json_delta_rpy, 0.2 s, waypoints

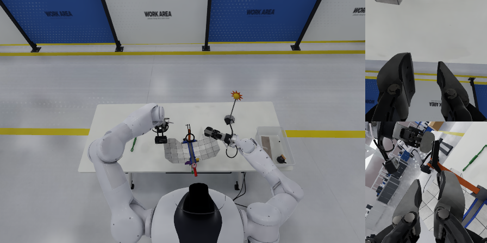R 509 -75 318, 34 93 12, 59 -11 -80, 22. L 542 194 295, 23 -3 -97, -5 100 -4, 26. Camera -94 26 1335, 55 3 -84, 2 -100 -3

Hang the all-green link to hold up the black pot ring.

{"right": {"position": {"x": -0.1, "y": 0.0, "z": -0.2}, "rotation": {"roll": 0.0, "pitch": -0.1, "yaw": 0.0}, "grip": 0.19}, "left": {"position": {"x": 2.8, "y": 26.0, "z": -15.7}, "rotation": {"roll": 0.1, "pitch": -1.6, "yaw": -1.5}, "grip": 0.23}}
